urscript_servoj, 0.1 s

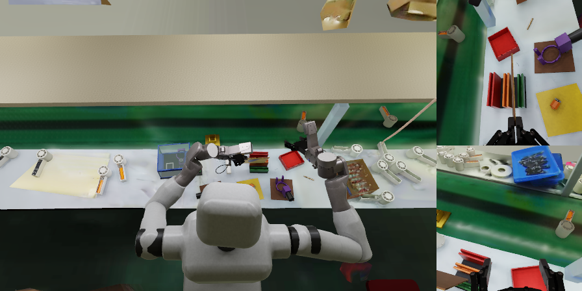R joints -6 58 21 -123 65 61 -3, 473 -338 263, 79 21 -57, 27 -96 1, 70. L joints -38 11 41 -104 23 48 -72, 418 -112 198, 20 -71 -68, -96 -2 -27, 2. Camera -139 25 1234, 52 -1 -85, -1 -100 0
servoj([-0.1126, 1.0105, 0.3684, -2.1423, 1.1354, 1.0649, -0.0526]) # right
rq_move(0) # right
servoj([-0.6622, 0.1945, 0.7130, -1.8180, 0.4032, 0.8450, -1.2555]) # left
rq_move(247) # left

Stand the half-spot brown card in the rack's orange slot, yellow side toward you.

servoj([-0.7757, 0.2160, 0.7948, -1.7427, 0.2655, 0.8734, -1.2133]) # left
rq_move(255) # left
